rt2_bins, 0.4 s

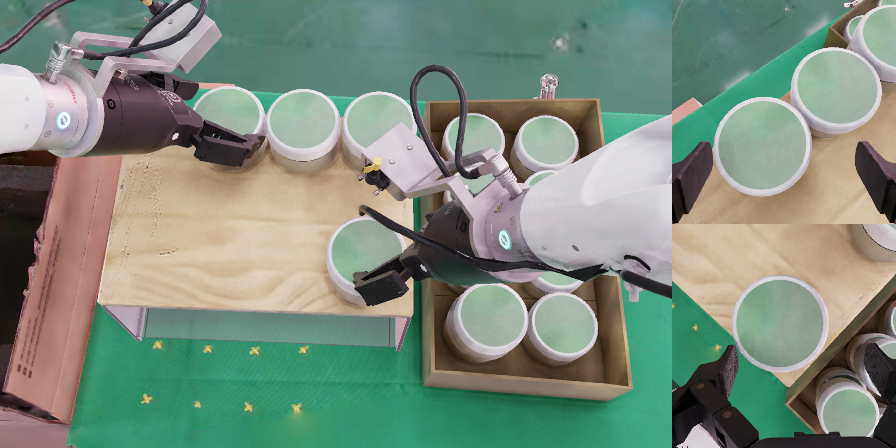R 505 -23 260, 27 30 -91, 68 -73 -4, 96. L 653 161 275, 48 -39 -78, -63 -78 0, 96. Camera 235 28 969, 39 1 -92, 4 -100 0

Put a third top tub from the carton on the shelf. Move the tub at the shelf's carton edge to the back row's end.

0 120 94 111 152 120 148 0 95 98 129 124 125 100 0
